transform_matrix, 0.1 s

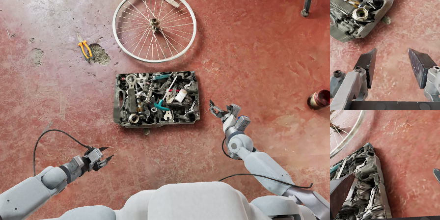R 473 -234 139, 79 13 -59, -20 -87 -45, 101. L 247 290 213, 39 -54 -74, -81 -58 -1, 42. Camera 120 47 1452, 24 -1 -97, -5 -100 0
right matrix: 0.575 -0.196 0.794 0.473 -0.477 -0.869 0.132 -0.234 0.664 -0.455 -0.593 0.139; gripper: 0.101
left matrix: 0.428 -0.814 0.392 0.247 -0.607 -0.580 -0.543 0.290 0.669 -0.005 -0.743 0.213; gripper: 0.042

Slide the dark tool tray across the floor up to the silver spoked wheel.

done
